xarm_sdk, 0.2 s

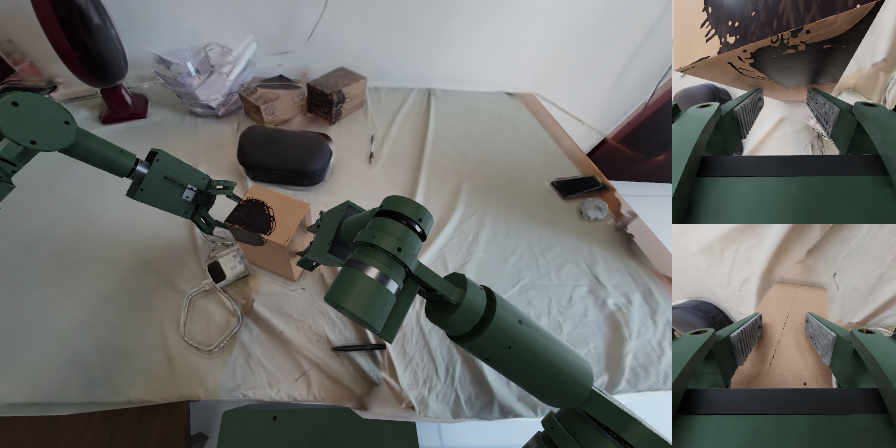R 558 30 137, 38 34 -86, -89 38 -25, 52. L 622 182 138, 14 -51 -85, -85 36 -37, 54. Camera 291 -10 639, 53 -4 -84, -2 -100 4
right.set_servo_cartesian([558.2, 29.8, 136.9, -164.0, 26.9, -105.7])
right.set_gripper_position(520)
left.set_servo_cartesian([621.8, 182.3, 138.1, -156.4, -22.8, -122.7])
left.set_gripper_position(536)

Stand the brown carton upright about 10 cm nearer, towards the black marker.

right.set_servo_cartesian([558.4, 29.5, 136.6, -164.1, 26.8, -105.7])
right.set_gripper_position(544)
left.set_servo_cartesian([620.7, 180.2, 138.0, -156.4, -22.9, -122.9])
left.set_gripper_position(551)
